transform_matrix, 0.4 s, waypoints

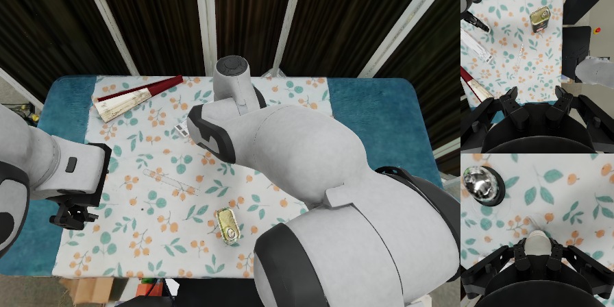R 619 -7 49, 1 1 -100, -84 55 0, 51. L 336 245 312, 1 -2 -100, -100 1 -1, 85. Camera 230 -17 820, 37 0 -93, 4 -100 1
right matrix: -0.549 -0.836 0.011 0.619 -0.836 0.549 0.009 -0.007 -0.013 -0.004 -1.000 0.049; gripper: 0.051
left matrix: -0.009 -1.000 0.013 0.336 -1.000 0.009 -0.024 0.245 0.024 -0.013 -1.000 0.312; gripper: 0.085

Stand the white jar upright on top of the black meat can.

right matrix: -0.480 -0.877 0.001 0.567 -0.877 0.480 0.005 -0.010 -0.005 0.001 -1.000 0.163; gripper: 0.011
